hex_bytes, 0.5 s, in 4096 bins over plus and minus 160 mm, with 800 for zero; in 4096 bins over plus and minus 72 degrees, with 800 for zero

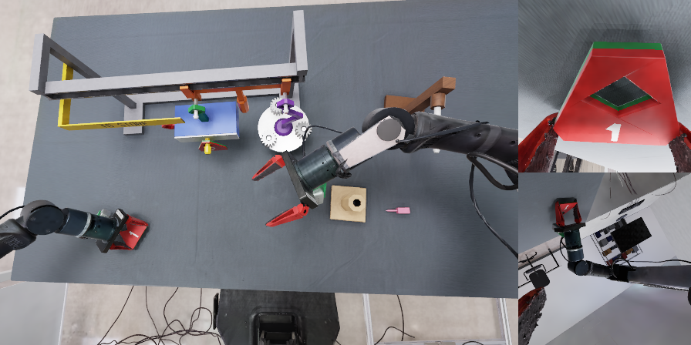R -20 455 23, -82 34 -46, 27 -48 -84, 97. L -404 696 -77, 42 87 -25, 51 0 86, 72. Camera 717, -7 99 15, 100 7 0

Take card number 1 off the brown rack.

80080080080080080000181E7FD82F800800800700
